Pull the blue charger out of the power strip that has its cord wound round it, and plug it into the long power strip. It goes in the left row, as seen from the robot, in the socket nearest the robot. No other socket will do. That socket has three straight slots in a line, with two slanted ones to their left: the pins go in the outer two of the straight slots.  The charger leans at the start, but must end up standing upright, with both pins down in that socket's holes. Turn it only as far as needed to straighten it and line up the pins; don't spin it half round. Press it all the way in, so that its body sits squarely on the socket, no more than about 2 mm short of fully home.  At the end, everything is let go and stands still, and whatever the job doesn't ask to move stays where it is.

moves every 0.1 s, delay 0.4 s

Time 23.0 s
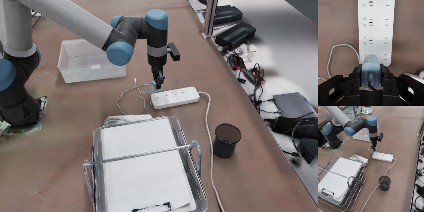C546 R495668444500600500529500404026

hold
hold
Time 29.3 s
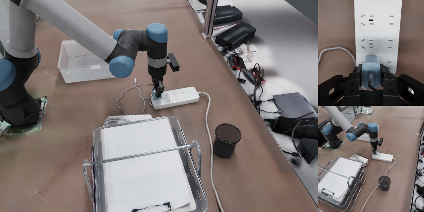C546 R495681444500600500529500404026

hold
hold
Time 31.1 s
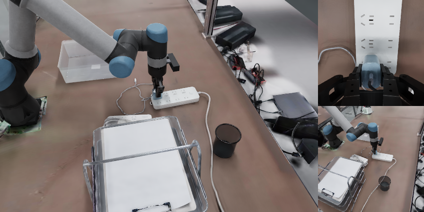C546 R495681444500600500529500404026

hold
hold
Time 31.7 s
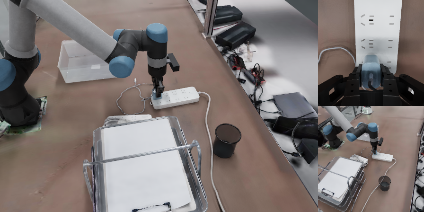C546 R495681444500600500529500404026

hold
hold
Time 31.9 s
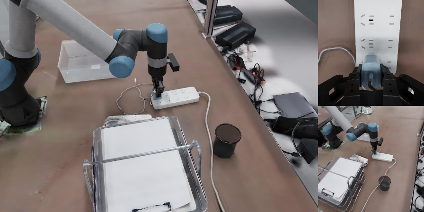C546 R495681444500600500529500404026

hold
hold
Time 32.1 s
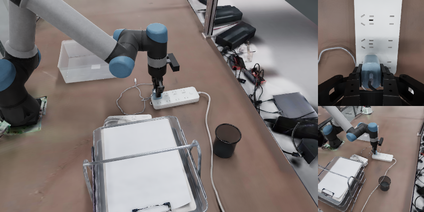C546 R495681444500600500529500404026

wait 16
R500501500501500501529
R500501500501500501529
R500500500500500501529
R500499500500500500519
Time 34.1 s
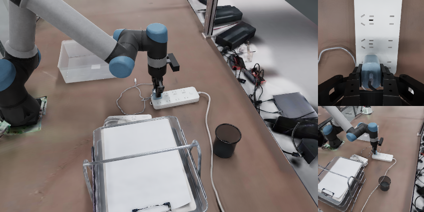C546 R495681444500600500529500404026

R500492500500500500506
R500486500
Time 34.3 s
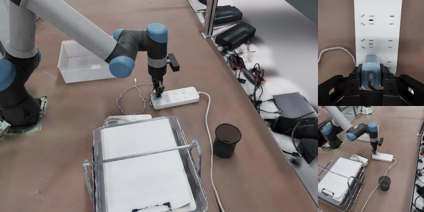C546 R495681444499600500529501404043

R501472500
R501462500
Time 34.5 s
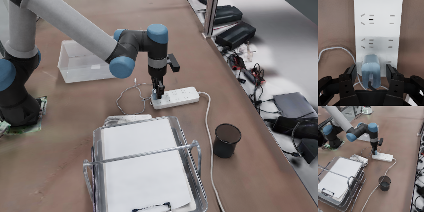C546 R495681444499600500529500404055

R502458500
R501462500
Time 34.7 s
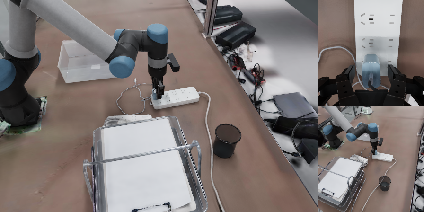C546 R495680444498600500529501404055

R502471500
R502478500
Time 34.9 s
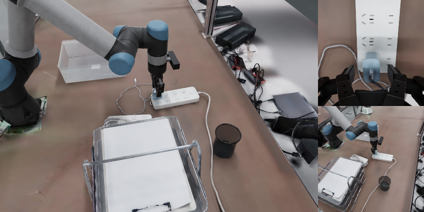C546 R495674444498600500529501404055

R502487500
R501492500
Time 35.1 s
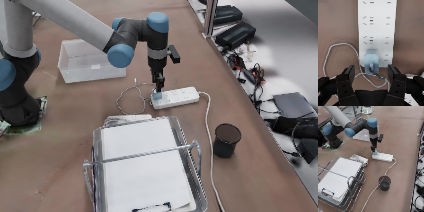C546 R495668444498600500529501404055

R501495500
R501495500
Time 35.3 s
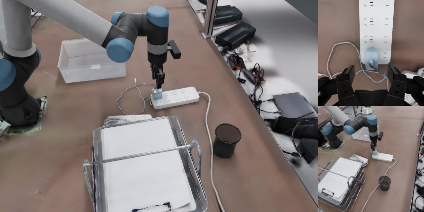C546 R495664444498600500529501404055

R501495500
R501495500
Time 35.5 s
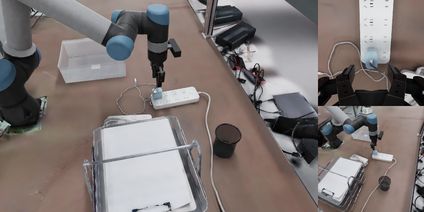C546 R495664444498600500529501404055

R501497500
hold
hold
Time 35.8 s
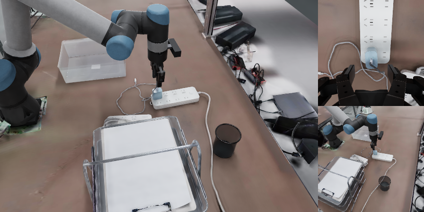C546 R495663444498600500529501404055

hold
hold
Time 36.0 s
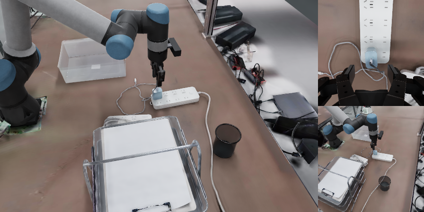C546 R495663444499600500529501404055

hold
hold
